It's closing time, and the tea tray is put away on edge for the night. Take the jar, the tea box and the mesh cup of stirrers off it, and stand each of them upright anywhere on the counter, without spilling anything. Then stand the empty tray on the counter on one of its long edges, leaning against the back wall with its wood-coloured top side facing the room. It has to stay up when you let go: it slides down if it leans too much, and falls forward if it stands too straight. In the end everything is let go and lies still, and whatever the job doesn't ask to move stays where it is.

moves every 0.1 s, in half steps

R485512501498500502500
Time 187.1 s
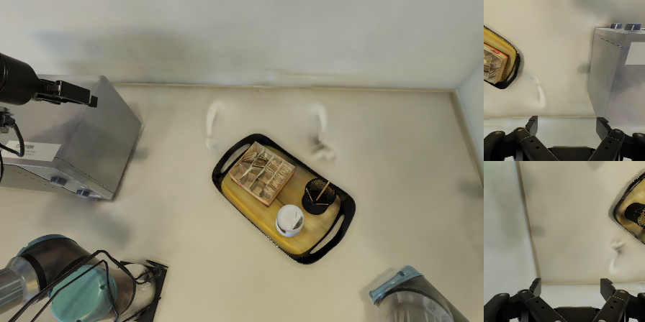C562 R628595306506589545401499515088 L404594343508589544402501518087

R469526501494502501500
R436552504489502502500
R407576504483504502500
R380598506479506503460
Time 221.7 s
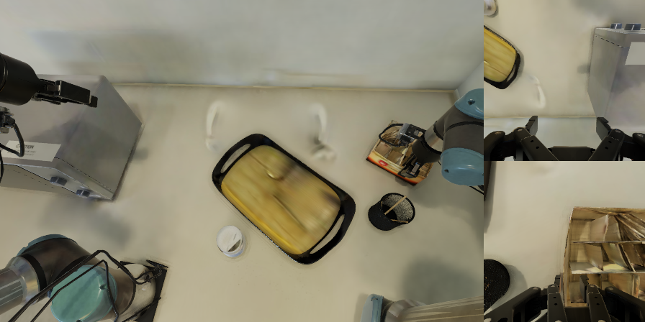C562 R616685333500600500560500580032 L404594343508589544402501518087

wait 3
R500478502
R500460502
R491418502
R483382504
R436384512500504500500
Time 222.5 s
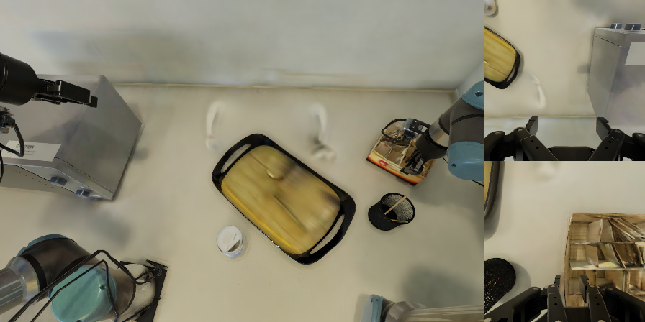C562 R615677333500600500560500580032 L404594343508589544402501518087

R393398519
R351430526500508500500
R323460530500508500500
R306480532500508500500
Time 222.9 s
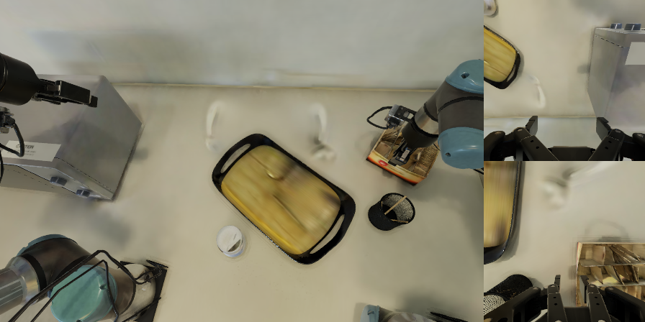C562 R602668336500600500562500579032 L404594343508589544402501518087

R298494532500508500500
R294502534500508500500
R292506533500508500500
R292508533500510500500
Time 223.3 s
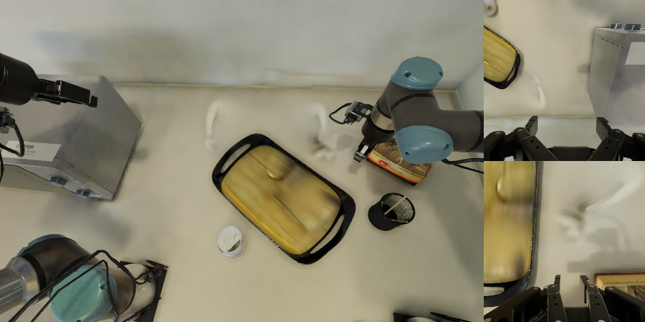C562 R575668340500600500565500576032 L404594343508589544402501518087

R290508533500510500500
R298522531500508500500
R307536530500508500500
R349556523500506500500
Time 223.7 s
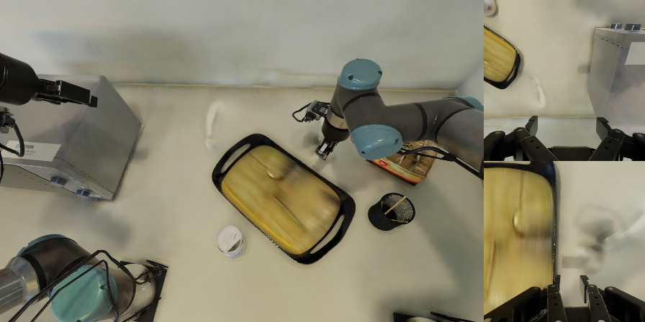C562 R551670344500600500567500574032 L404594343508589544402501518087

R387570518500506500500
R430568511
R459562507
R479546503
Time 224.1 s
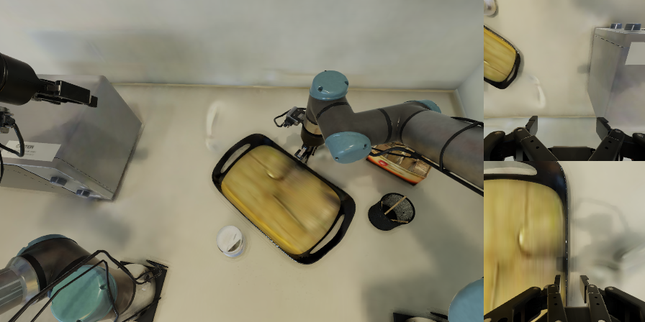C562 R541678346500600500569500573032 L404594343508589544402501518087

R487534501
R494522499
R496514499
R498508500
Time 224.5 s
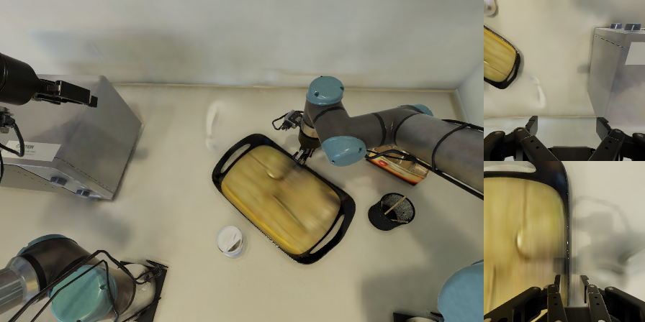C562 R540681346500600500569500572032 L404594343508589544402501518087

R498504500
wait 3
R498518498
R499536494
R501554496
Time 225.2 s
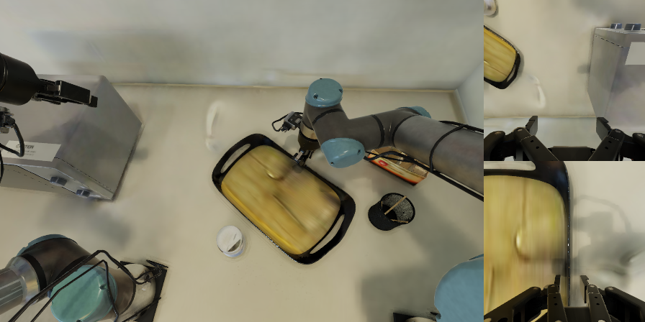C562 R540682346500600500569500572032 L404594343508589544402501518087

R501568496
R500564498
R500556498
R500542498
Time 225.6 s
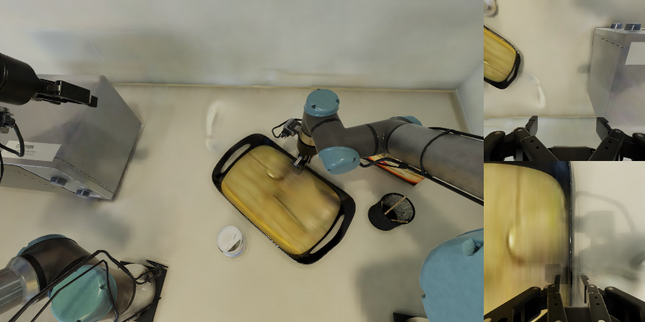C562 R540691345500600500569500572032 L404594343508589544402501518087

R500532500
R500520500
R500512500
R500506500
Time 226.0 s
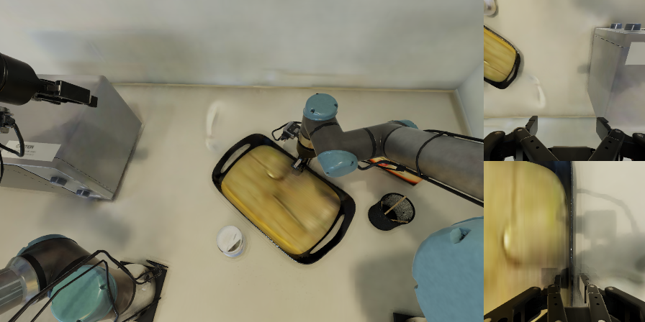C562 R540694345500600500569500572032 L404594343508589544402501518087

hold
R500500500502502500468
R500498500502502500468
R500498500500502500468
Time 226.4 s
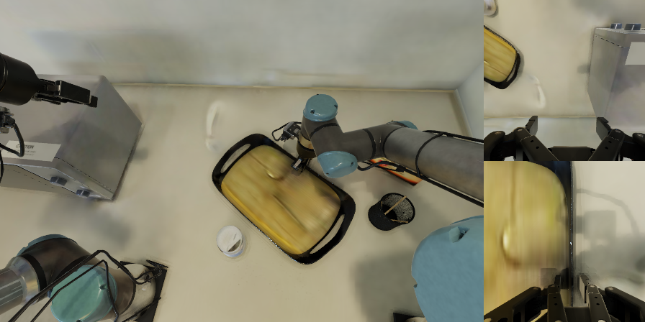C562 R539694345500600500569500572027 L404594343508589544402501518087

R500496500
R503476497500500500479
R501454494500500500495
R501418496500500498494
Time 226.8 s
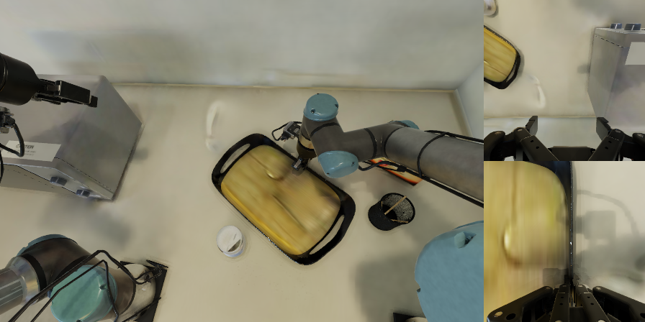C562 R539692345500600500569500572006 L404594343508589544402501518087

R500388498503500497494
R499362514510498492495
R498344526516494485495
R497340551523488481496
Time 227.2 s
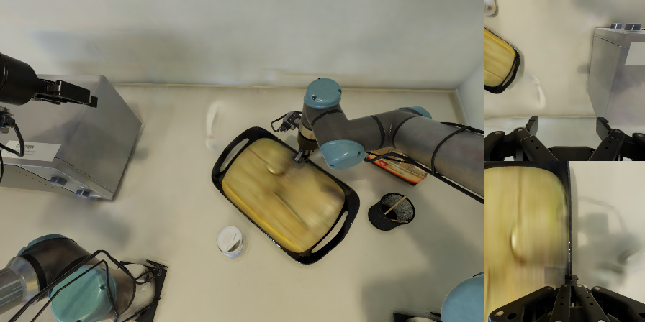C562 R539680345502600502569497572004 L404594343508589544402501518087

R494338570528480476497
R491348594535472473497
R489358614537464471497
R487372630541458472497
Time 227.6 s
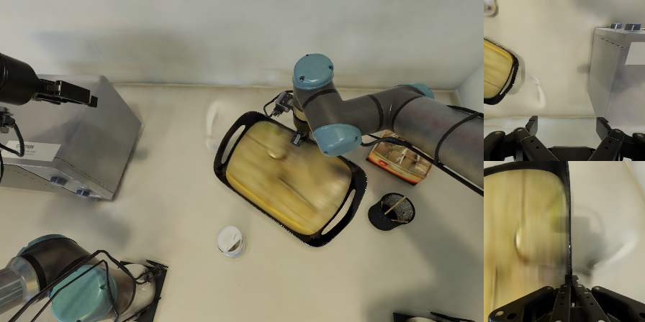C562 R538661356512598516559479578004 L404594343508589544402501518087

R484382644543456473497
R482396652543454475497
R481404660542454477497
R482412664541454481497
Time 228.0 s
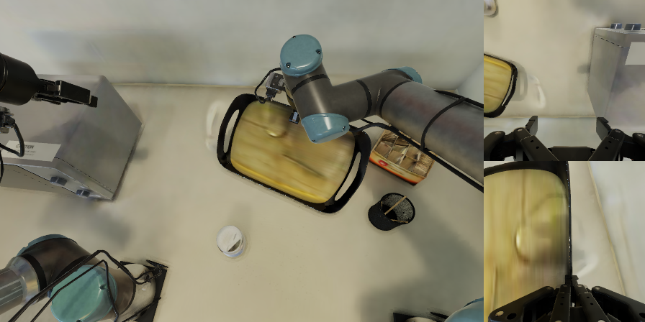C562 R536648374517592536541460582004 L404594343508589544402501518087

R481416666541454483497
R481422668542456485497
R482424670544460485497
R484428671544464487497
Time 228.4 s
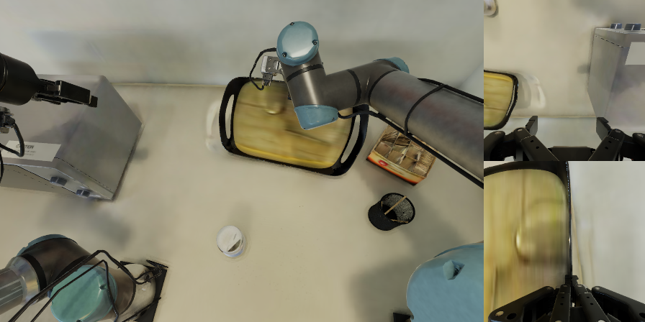C562 R534641391515584552525446581004 L404594343508589544402501518087

R482430672546468488497
R484434673547474490497
R481436674549480491497
R483442666549488491497
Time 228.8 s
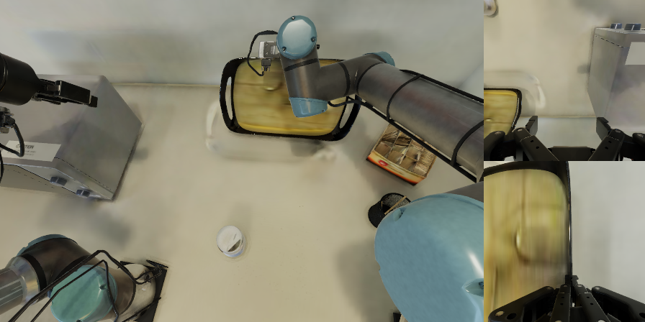C562 R531632414510570570511429570004 L404594343508589544402501518087

R484446660549492493497
R490454637544496494497
R493460615540498495497
R495468585532500495497
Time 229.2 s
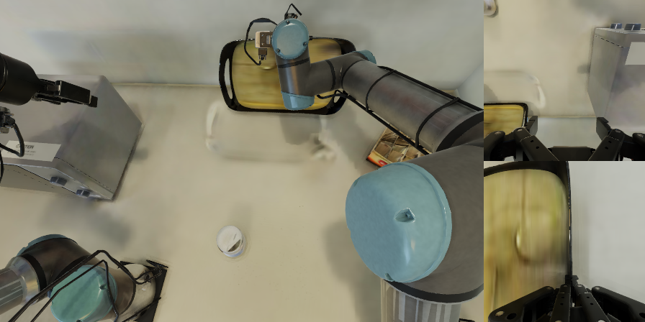C562 R529628430510557581507418557004 L404594343508589544402501518087

R498474563526500496497
R499480539517502498497
R501486523511500498497
R501488513506500499497
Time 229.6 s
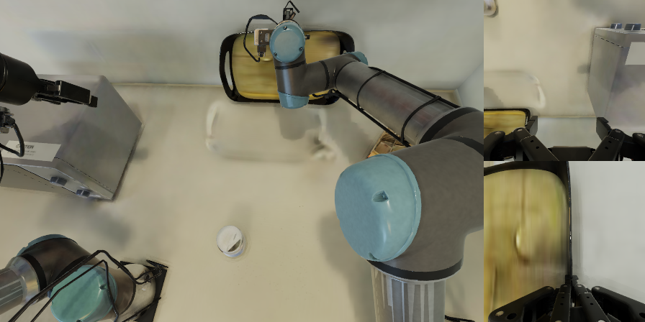C562 R529626437511549586506413549004 L404594343508589544402501518087

R501490506
R501492504
R502492502
R502492502
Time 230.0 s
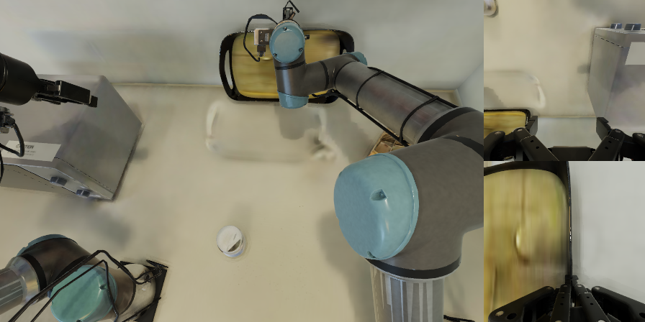C562 R528625438511548587506412548004 L404594343508589544402501518087

R500494500
R502496500
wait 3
R502506509
R502512517
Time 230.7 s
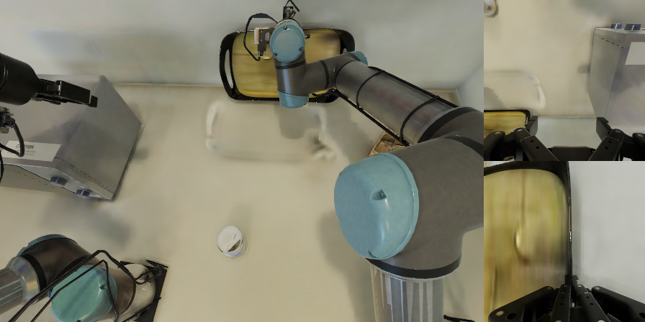C562 R529625438511548587506412547004 L404594343508589544402501518087

R502520519
R502530519
R501528515
R502524511
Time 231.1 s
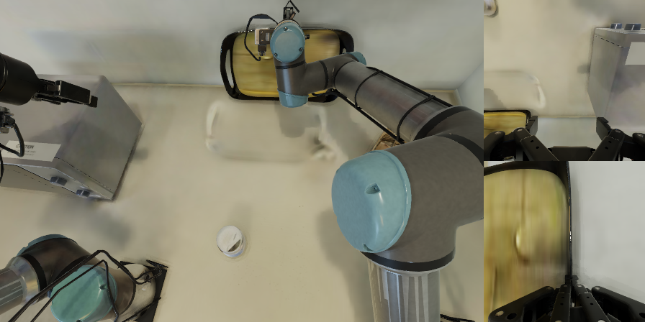C562 R529627440511548587506412547004 L404594343508589544402501518087

R501518506500500500514
R499514504500500500509
R500510502500500500509
R500508502500500500509
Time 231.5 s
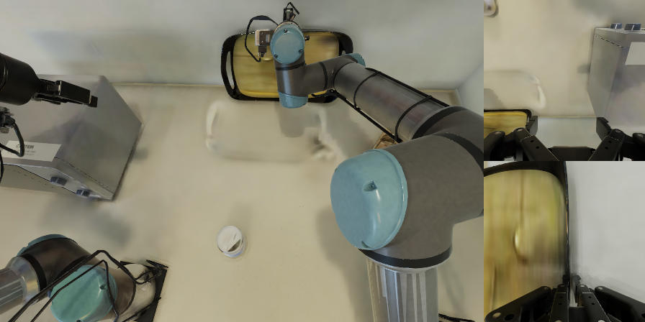C562 R529628441511548587506412547013 L404594343508589544402501518087

R500506500
R500508500
R500508500
R498508500
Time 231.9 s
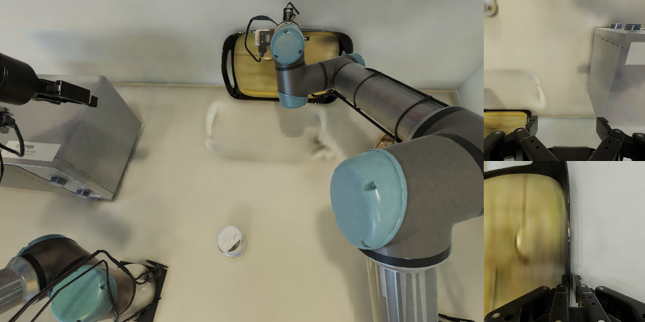C562 R529628441511547587506412547012 L404594343508589544402501518087

R498506500
R500504500
hold
hold
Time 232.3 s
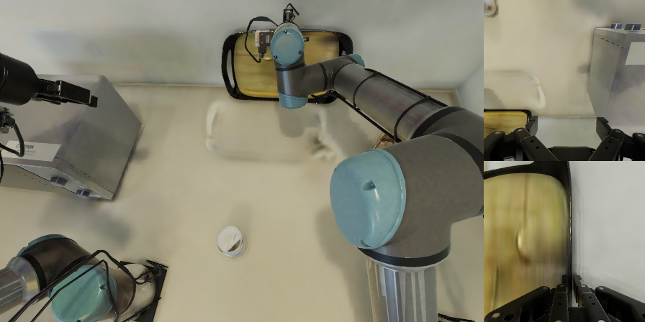C562 R529629441511548587506412547012 L404594343508589544402501518087

hold
R498490483
R495482466
R491460430500500500540
R484436398502500500540
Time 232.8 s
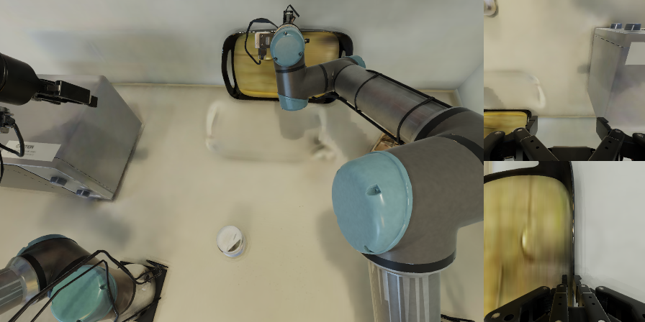C562 R529628437511548587506412548012 L404594343508589544402501518087

R481422373502500500540
R479414356502500500540
R481418367502500500540
R484428380502500500540
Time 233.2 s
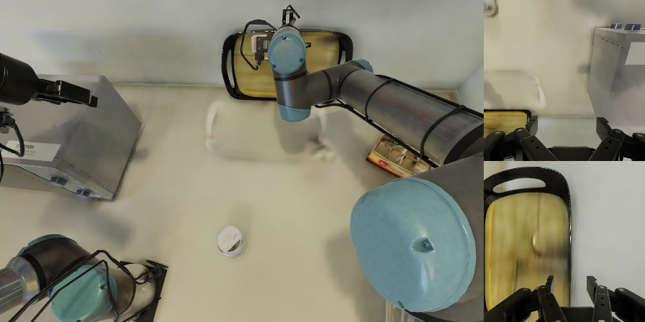C562 R527619422511548587506412548053 L404594343508589544402501518087

R488442407502500500535
R491456430500500500536
R494466452500500500527
R495476466500500500514
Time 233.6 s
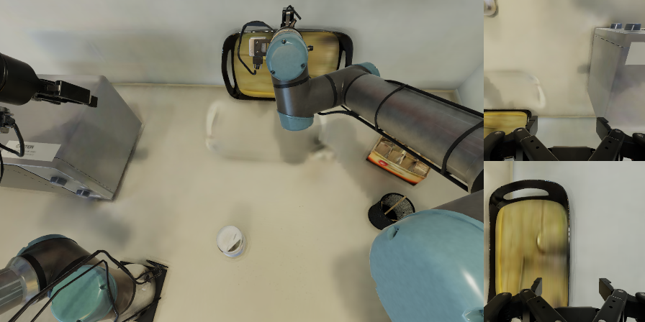C562 R526614413511548587506412548085 L404594343508589544402501518087

R497482479
R497486487
R498490491
R499492496
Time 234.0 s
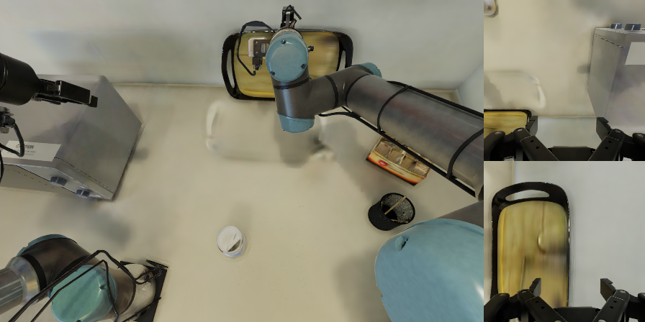C562 R525613411511548587506412548088 L404594343508589544402501518087

R498494498
R500496498
R500498500
hold
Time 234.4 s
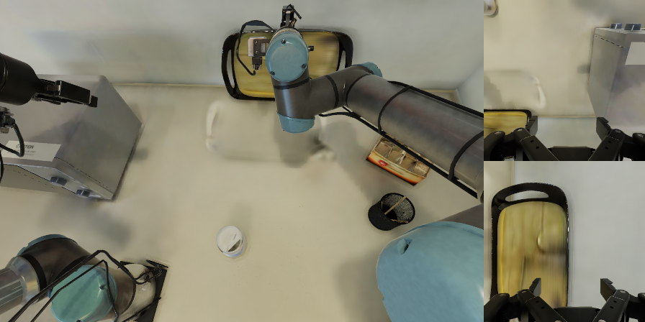C562 R525612410511548587506412548088 L404594343508589544402501518087

hold
hold
hold
hold
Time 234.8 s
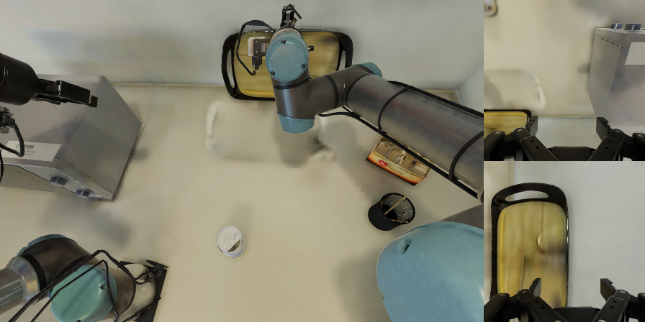C562 R525612410511548587506412547088 L404594343508589544402501518087

hold
hold
hold
hold
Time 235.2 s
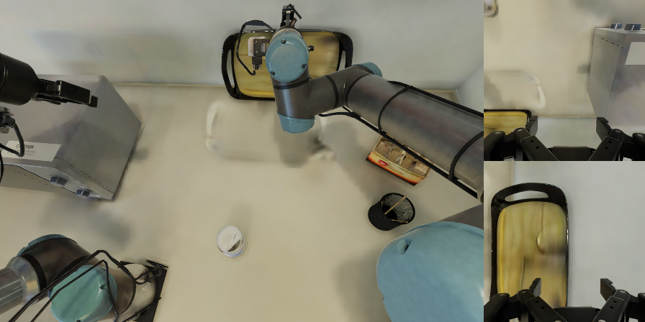C562 R525612410511548587506412547088 L404594343508589544402501518087

hold
hold
hold
hold
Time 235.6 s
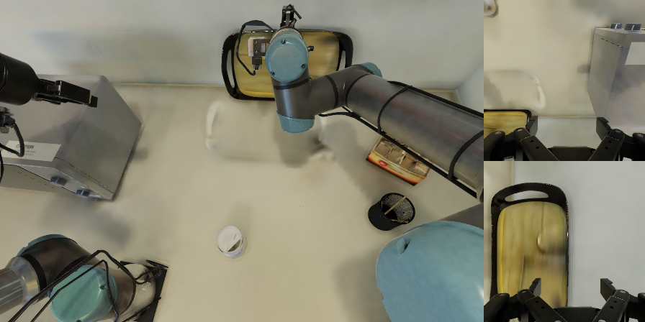C562 R525612410511548587506412547088 L404594343508589544402501518087

done
